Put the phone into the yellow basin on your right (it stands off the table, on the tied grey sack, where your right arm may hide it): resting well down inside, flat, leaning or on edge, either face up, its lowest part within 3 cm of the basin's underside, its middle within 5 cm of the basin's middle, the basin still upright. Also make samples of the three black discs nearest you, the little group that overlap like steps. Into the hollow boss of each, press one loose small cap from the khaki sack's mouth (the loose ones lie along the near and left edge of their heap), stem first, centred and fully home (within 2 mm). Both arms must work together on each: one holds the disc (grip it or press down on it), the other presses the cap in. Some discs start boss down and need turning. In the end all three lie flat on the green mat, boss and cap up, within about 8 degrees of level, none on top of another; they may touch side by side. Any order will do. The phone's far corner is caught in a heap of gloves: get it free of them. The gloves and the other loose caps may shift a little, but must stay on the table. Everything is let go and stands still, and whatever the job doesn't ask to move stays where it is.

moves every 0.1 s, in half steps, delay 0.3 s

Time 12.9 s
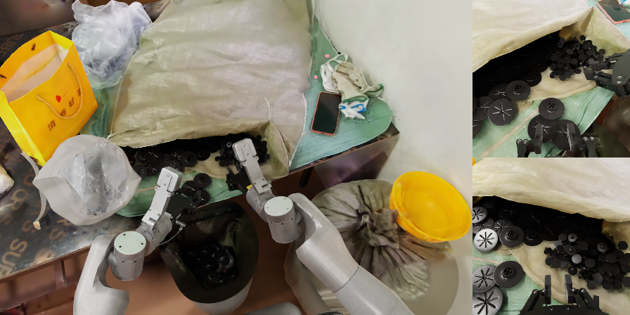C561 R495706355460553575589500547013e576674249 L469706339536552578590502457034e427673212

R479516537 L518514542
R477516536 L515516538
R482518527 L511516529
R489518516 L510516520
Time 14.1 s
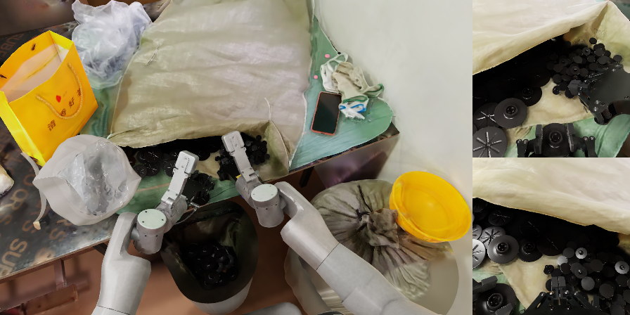C561 R489714365460553575588500547001e570672259 L475714353535552578590503457034e434673225

R506504489 L500500500500500502466
R506506489 L500500500500500502466
R507506487 L502500500500500500477
R507504485 L502498500500500500484
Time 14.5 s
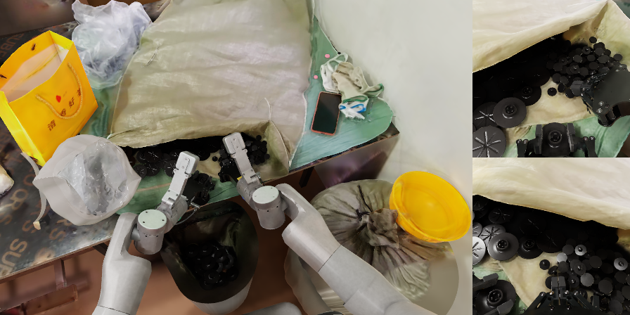C561 R489714364460553575588500547001e571672258 L475715353535553578590503457023e434673225

R509498483e519500496 L500498500500500500484
R510494482e522500494 L500500500500500500484
R512482482500500500527
R510478482502500500527
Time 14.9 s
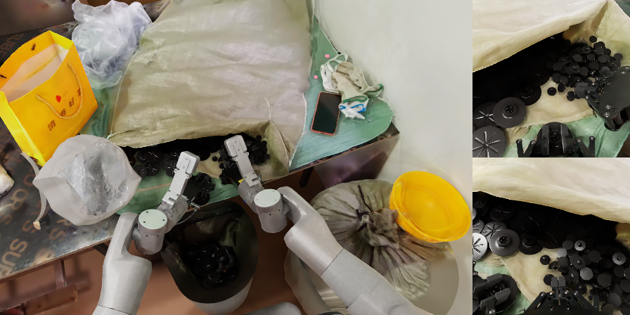C561 R490714362460553575588501547001e573672256 L475715353535553577590503457017e434673225

R509482487502500500520
R509496485500500500505
R511500484
R512504482
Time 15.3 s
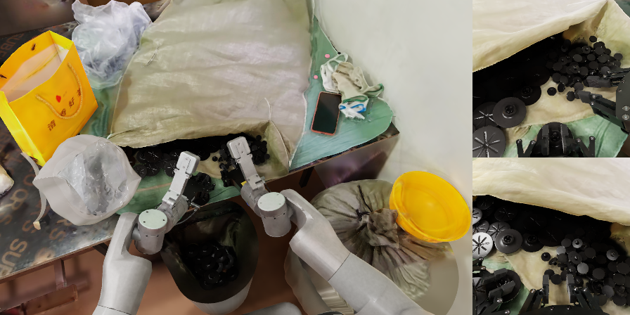C561 R492710359459552575588500547027e577672254 L475715353535553577590503457017e434673225

R511504484
R511504484
R511504484
R511504486
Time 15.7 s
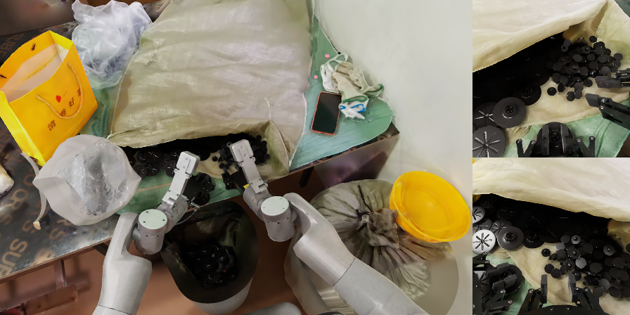C561 R493709356459551575588501547028e579673252 L475715353535553578590503457017e434673225

R508506491
R505504497
R502504498
hold
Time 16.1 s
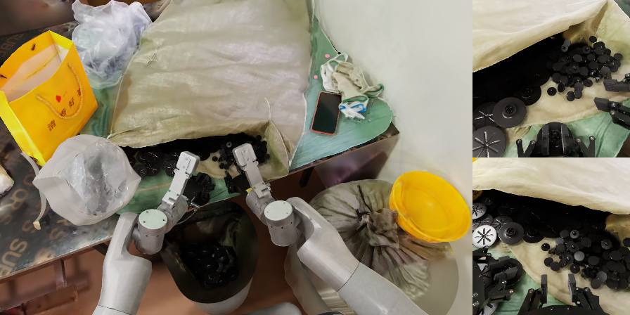C561 R495710354459552575588501547028e580673250 L475715353535553578590503457017e434673225

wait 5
R491506513507516503500 L500480500
R483510523513530505500 L500460500
R468518518513534507500 L488456498502498498490
R464516519515534509500 L477466493504494499490
R470518519509520506500 L459488482504488499490
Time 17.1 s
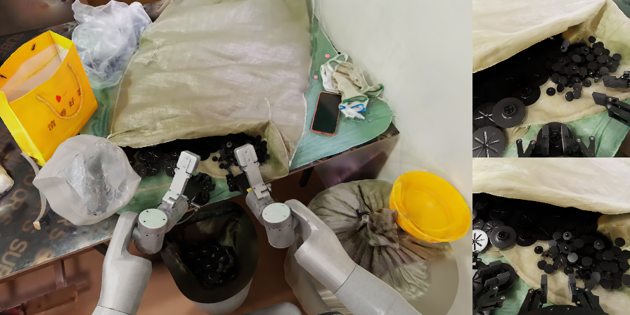C561 R496710356466548581592499540028e577673249 L475713353535553577590503457017e434673225

R479520514e484494531 L452500472505486497490
R492510519500500500495e507492538 L445508469505484495490
R496502522502498498495 L445508469507484495490
R497498516 L445508469507484497490
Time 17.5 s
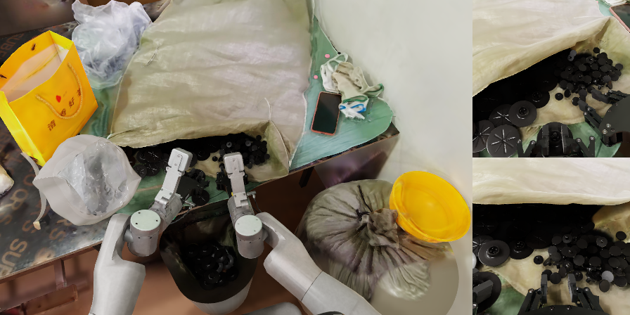C561 R491715360480541589598501522028e564674249 L469707351531550581593504463017e432674220

R497500506 L445510469505484497490
R498498502500500500485 L445508469505484497490
R496498501500500500485e513496519 L443508468505484497490
R496496501500500500490e514494521 L465506479503492496490
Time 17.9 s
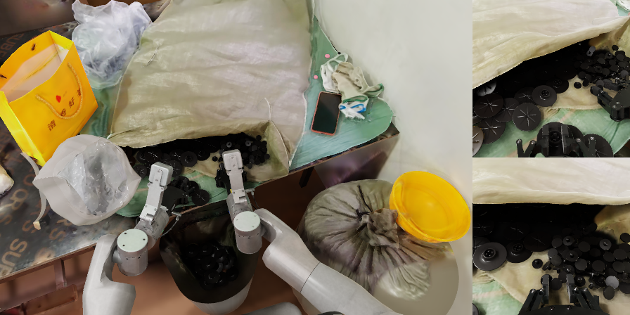C561 R491716363480541589597500522024e564673254 L458708345523544587596503474017e431675210

R499496504502498498494 L471506482503492496490
R502500500500500500494 L469502484505490497490
R502502498500500502494 L465506479502490498490
L478506486
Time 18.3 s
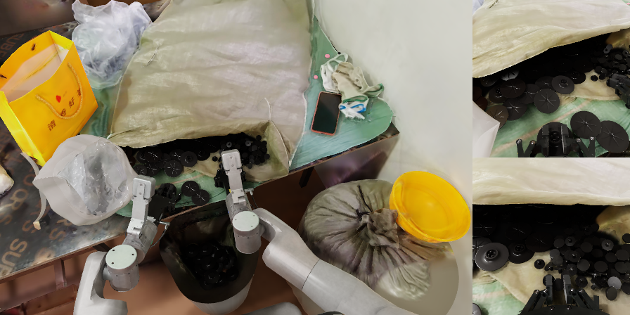C561 R490715363479540589597500523015e565673256 L450708342517541590598501481017e431676204

L482504490500496500490
Re511494518 L482502490502494498490
Re512494521 L480502490502494498490
R499496504 L484504489
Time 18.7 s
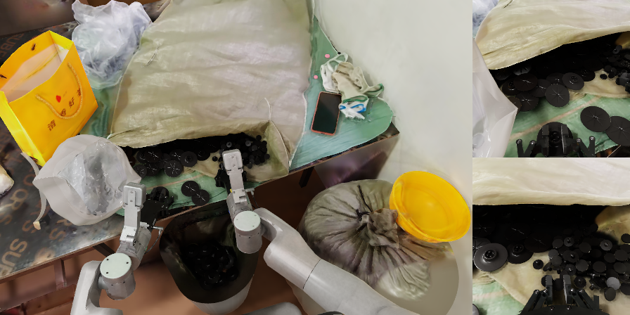C561 R490716363479541589597501523015e566673256 L446709339513540591599501485017e431676200

L483502491502496498490
L483502491
L485504491500494500490
L489502494
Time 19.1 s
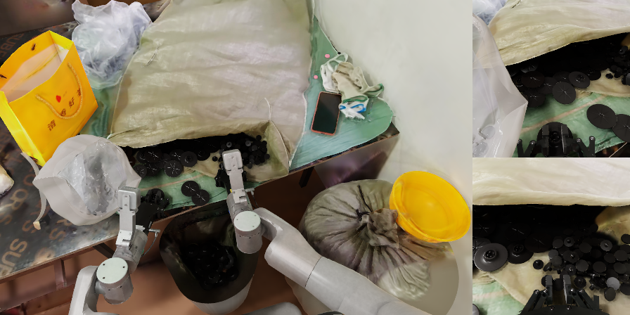C561 R490716363479540589597501523015e567672258 L442709338511537592599500488017e432676198

L497500495
hold
hold
hold
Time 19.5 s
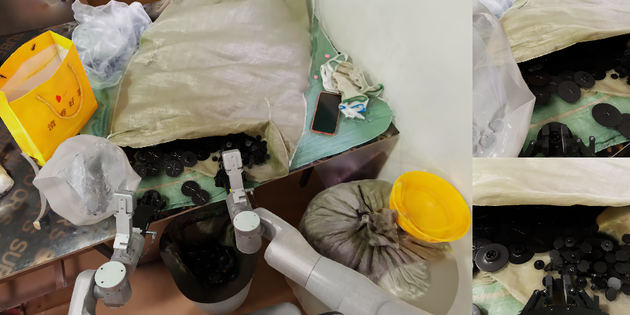C561 R490716363479540589597501523015e567672258 L441709337509537592600500491017e432676197

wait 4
R501486496 L517506505
R502470492 L533512510
R498464487 L548518514
R496470487 L548516515
R487482485491496496490 L544516515498502498490
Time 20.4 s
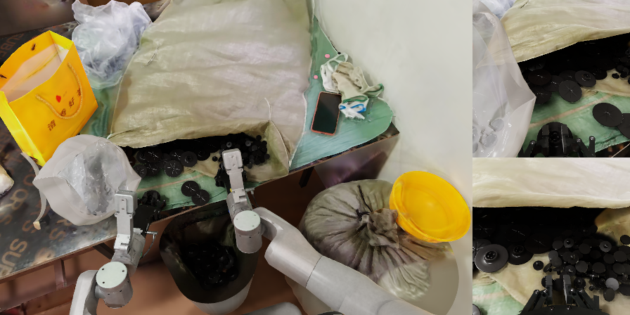C561 R490714362479540589597501523015e568672258 L442710337508537592600501492017e433676197

R477488483482490490490 L540516512
R466486485480488490490e493492527 L523520509
R460486486481488492490e484490531 L513522505
R458488486482486490490 L506518501
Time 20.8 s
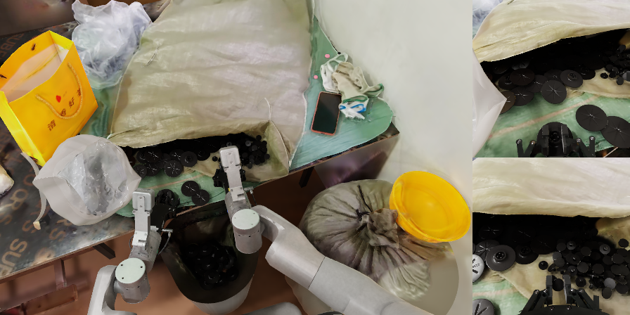C561 R488710359478548585597498526015e568672259 L451713339508538592600500491017e437678200

R458490486480488490490 L506512501
R456488485479488492490 L506506501500502500523
R456488485479488492490 L504502501500502500523
R460492486479488492490 L504502501500500500520
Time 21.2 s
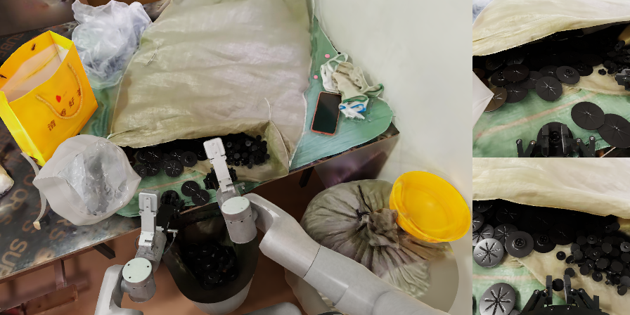C561 R481710355475562574594496535015e565670264 L452716340508538592600500491017e439678201

R458492486479488492490e464476540 L502502500500500500505
R458492486480488490490e465470546 L498500491502500502500
R459488490482488488490 L490498480506500503500
R457488490480488490490 L485498473505500505500
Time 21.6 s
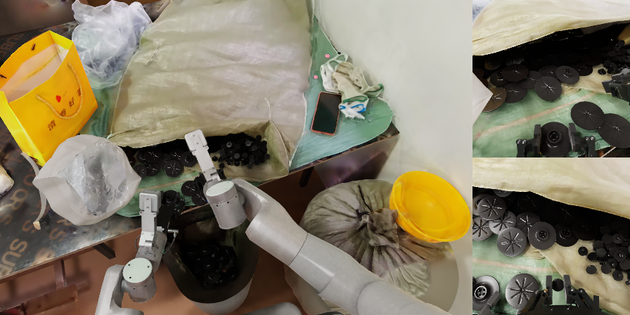C561 R474710351474575561590497543015e557667268 L452716340508538592600500491039e438678200

R456490485479488492490 L481498472505500505500
R456490485480488490490e457456545 L487498483
R456492483478488490490e458448549 L493504493
R463488493482486488490 L498504500
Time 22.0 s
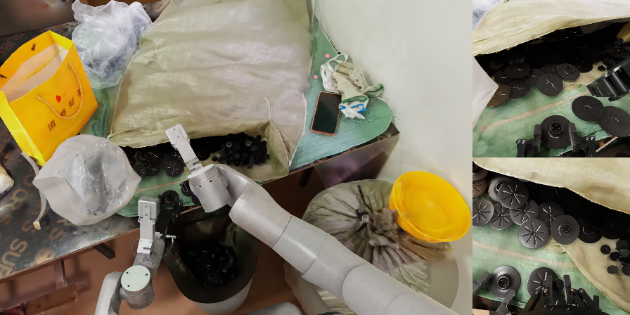C561 R466709348476585546586496551015e549661276 L450716336508535593600503491039e437677197

R459488490482486490490 L498506500
R460494484483490493490 L500504500
R466496485487492493490e470442537
R481496494495496495490
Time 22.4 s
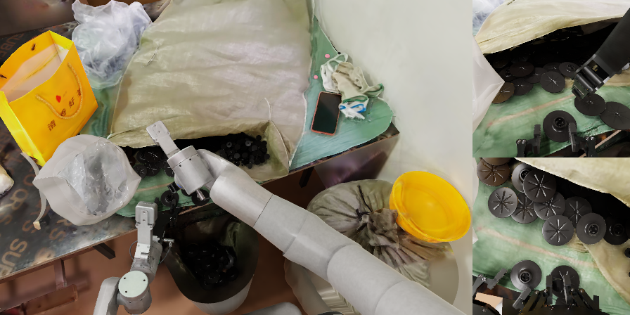C561 R459710344479593530580499559015e540652283 L449716335508534594600503491039e437677196

R491498502 L498504500
R489504492 L498504500
R486508487
R491504494e503484515
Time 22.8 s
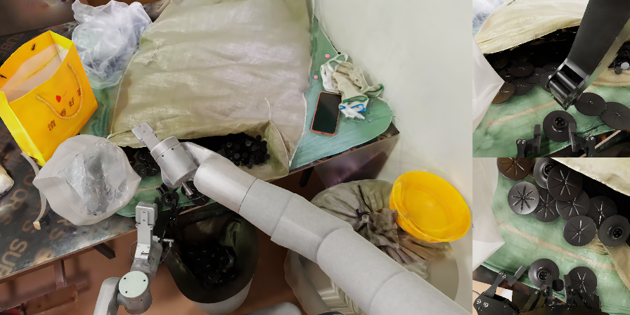C561 R454710342481595524579500561015e535645287 L449716335508534594600503491039e437677196

R493502495
R496504499
R493508493
R490508488e500484510
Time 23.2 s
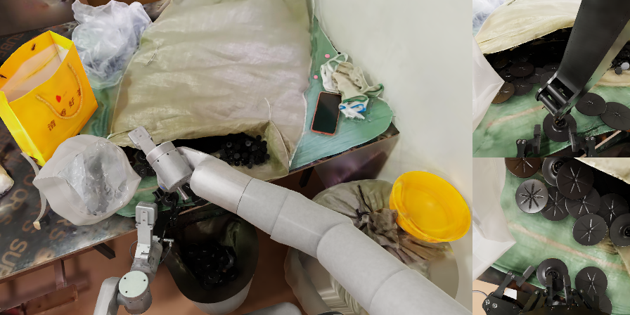C561 R452711339481595524579500562015e535643289 L449716335508534594600503491039e437677196

R492504490e502484513
R503498507
R501498504
hold
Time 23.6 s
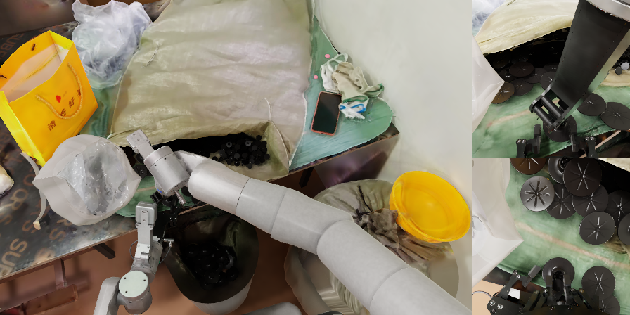C561 R451712337481595523579501562015e535642289 L449716335508534594600503491039e437677196

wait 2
R496504501502498500490
R493510503504498503490
R493510503
R498512500e498486508
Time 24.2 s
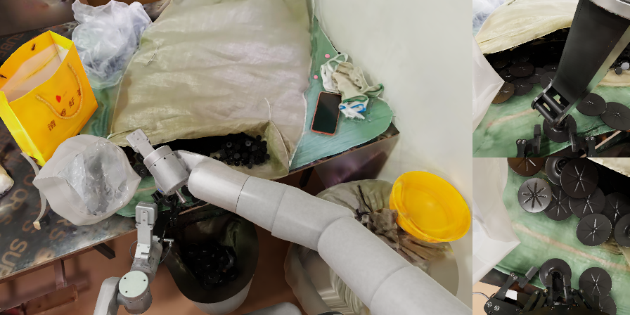C561 R451712338481595524578500562015e535640290 L449716335508534594600503491039e437677196

R500514500e498484510
R503510505
R504510503500500498504
R502508502500502498490
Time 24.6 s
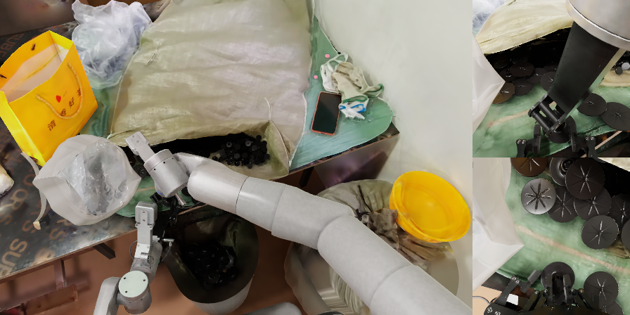C561 R450715338480595525578500562015e535639291 L449716335507534594600503491039e437677196

R502508502500502498494
R502508500502500500494e500488508
R502508500502500500494e504488509
R504506503
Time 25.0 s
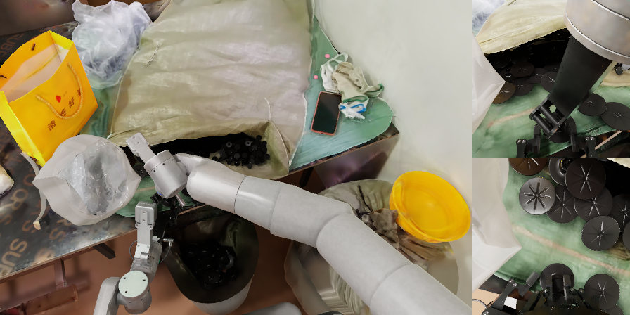C561 R450716338480595525578500562015e534638291 L449716335507534594600503491039e437677196

R504506503500500498514
R504506503500500500508
R500500500500500500506 L500500500
R500500500
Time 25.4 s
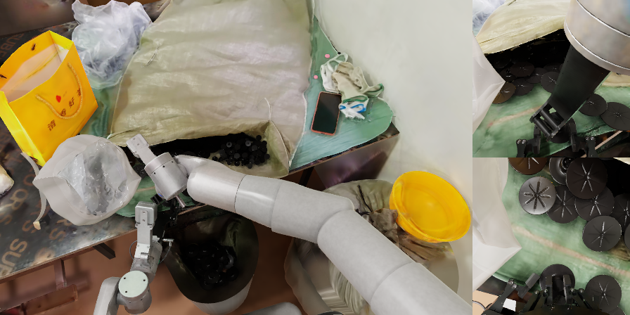C561 R450717338480595526578500562016e534637292 L449716335507534594600503491039e437677196

R494498497
R496498497
hold
hold
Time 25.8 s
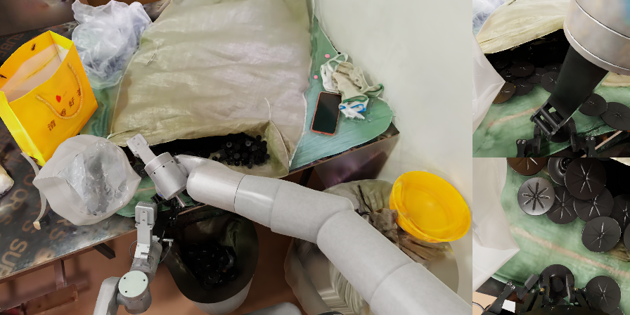C561 R449717339480595526578500562023e534637292 L449716335507534594600503491039e437677196

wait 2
R500480498 L500496500
R500462500 L500494500
R523462509507500507505 L500478490
R550472516514500513505 L500460480
R578494519516500513500 L509458487500496498523
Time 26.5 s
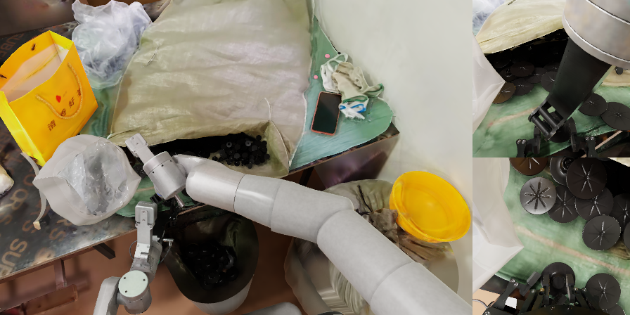C561 R449714338480595525578500562023e538637293 L449716335507534594600503491039e437677195

R582506520516502511500 L518464500498492498523
R582510518516502513500 L528470503497492495516
R555510509509500508500 L526472503
R557510509509500506500 L531478508497492495500
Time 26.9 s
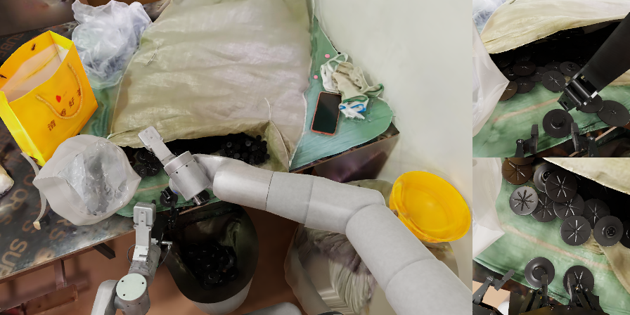C561 R460709342472589536579500562027e553640297 L449713332504538592600503494059e437677193

R561504512514500511500 L540484514491486496500
R580508516516502513500 L555476519491484494500
R560510508509502508500 L539472518497490495500
R558510507511502506500 L539476518497490493500
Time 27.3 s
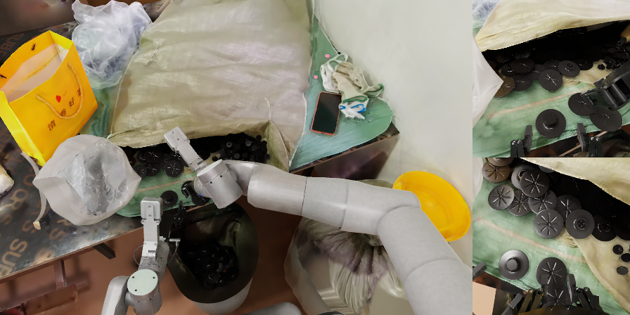C561 R471709345465582544578500562027e569643296 L455713332498545589600501501062e443678195

R561504512516500511500 L537480517493484495500
R580512516514502511500 L553478521491484492500e545504543
R559512510509502506500 L538480516495490495500e514500533
R557510509509502508500e554502472 L516482513
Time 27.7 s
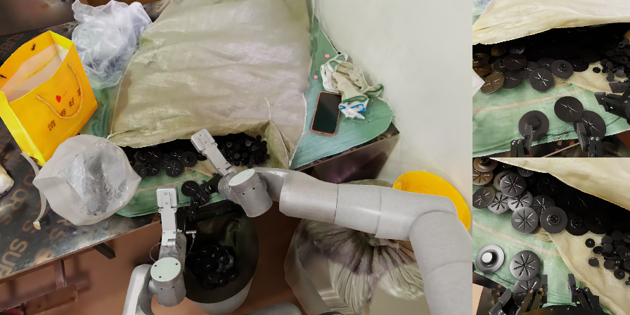C561 R482709348458574553579500562027e584643293 L462711334491551586599499511062e452680200

R561504510514500513500 L502486509
R579512513514502511500 L501488506
R560512506509502506500 L501488504e474500507
R548510505507502505500 L501488504e468498508
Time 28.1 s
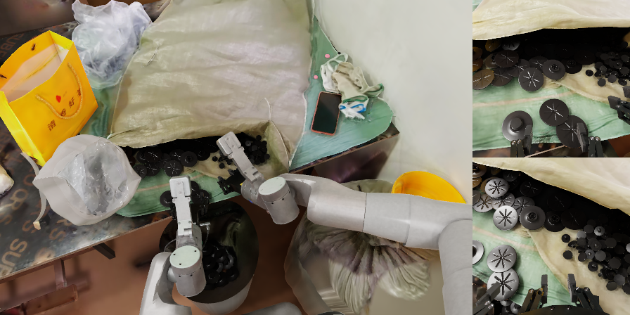C561 R494709352453565560579501561027e596642289 L466710335488554583599498515062e455680204

R540504506509500508500 L499488506
R542508506507500505500 L502492502
R534508503506502503500 L500496502
R526506503504502503500 Le475498505
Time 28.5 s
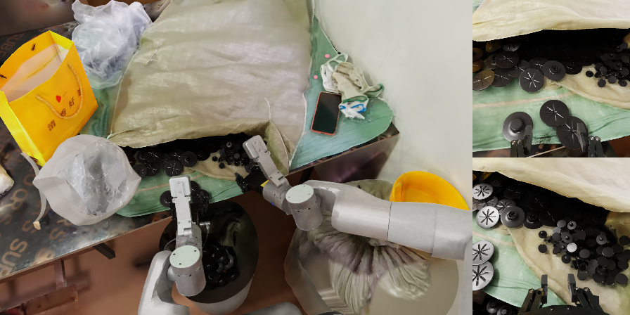C561 R503709354450558565580501561027e604641284 L466709336488554584599498515062e453680205

R522506502504500503500 Le470498506
R520506502
R520508502504500501500
R518504501
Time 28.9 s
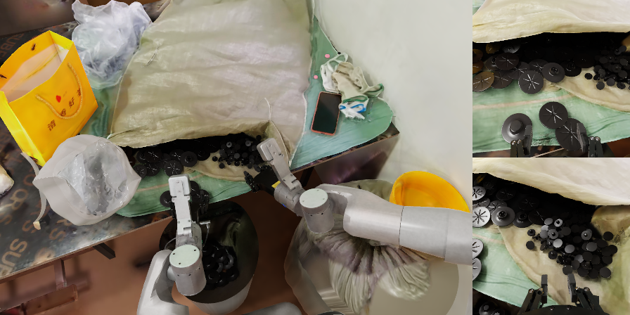C561 R508709355448554567580501560027e608639282 L466709336488553584599497516062e451680206

R518506501502500502500
R512504500e506506489 Le479498504
R508504500 Le481498504
R502506498
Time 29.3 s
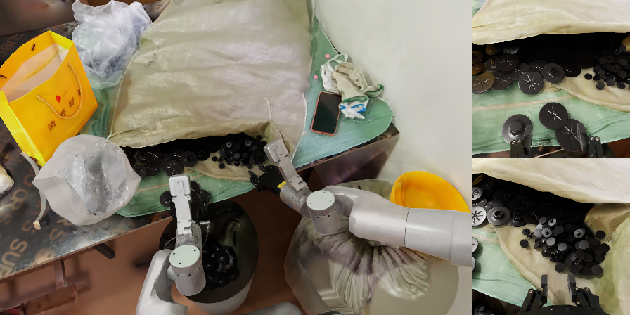C561 R511709355448552568580501560027e610639280 L466709336488553584599497515062e449680206

R500504498
hold
hold
hold
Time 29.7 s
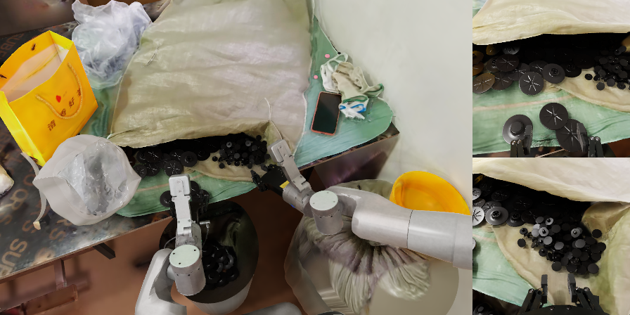C561 R512710356448551568580501560027e611639279 L466709336488553584599498515062e448680207

hold
hold
hold
R495506503495506495500 L498504512500496500500
R490512508489512492500 L497510526500490500500
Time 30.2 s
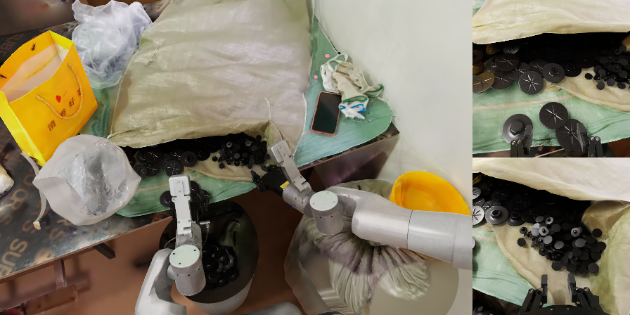C561 R512710355448552568580501560027e610640280 L466709336488553584599497516062e448680208

R480508510487514491500 L498512532502486500500
R479506512487516491500 L495510534502486500500
R481506513493508497500 L496512532500488500500e506494542
R483508513 L494510531500488500500e497492544
R496510511 L498504522500494500500
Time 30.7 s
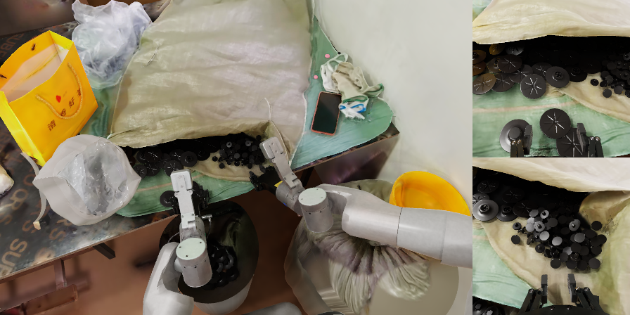C561 R511714357459561567586500552027e606642282 L466711341481553583597498523062e451679212

R493504513 L502508511
R491502517 L502512502
R493500513 L500512500e482496509
R494500511 L502508500e478496510
